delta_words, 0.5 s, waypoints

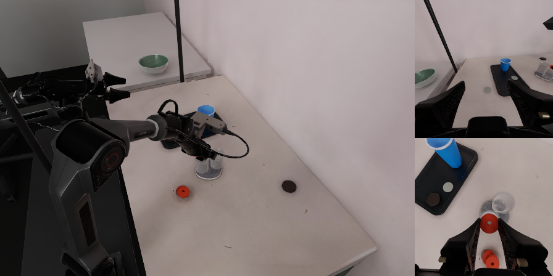R -20 615 578, 26 88 39, 83 0 -55, 36. L -310 537 840, 89 26 37, 39 1 -92, 94. Camera 702, 0 69 73, 100 0 0

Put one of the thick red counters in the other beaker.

R right 1 near 1 tipaway 0 open 12 L right 0 tipaway 0
